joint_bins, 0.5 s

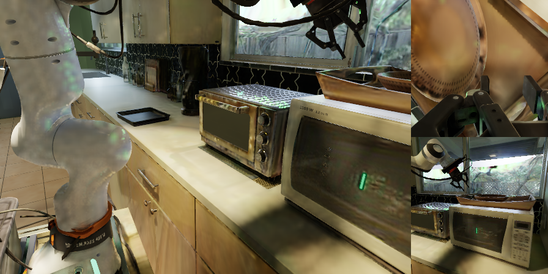R joints 50 -12 -51 -100 -38 116 -33, 621 -159 672, 39 -43 -82, -52 63 -58, 40. Camera 20 -596 685, 42 84 -34, 90 -44 0

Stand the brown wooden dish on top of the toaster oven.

127 146 112 140 153 130 113 113
